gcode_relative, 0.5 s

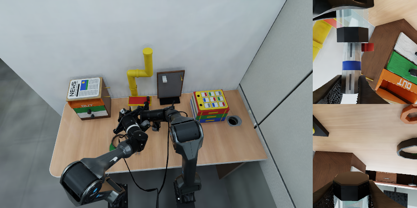R 349 70 94, 26 80 -53, -97 22 -14, 36. L 332 107 185, 85 36 -39, -51 76 -41, 21. Camera -118 -34 916, 55 -2 -83, -7 -100 -2

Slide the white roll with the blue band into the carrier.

T1 G91 G1 X-0.3 Y0.2 Z0.2 A0.1 B0.0 C0.1 S0.0
T2 G91 G1 X-0.2 Y-0.7 Z-0.2 A0.0 B0.0 C0.0 S13.7
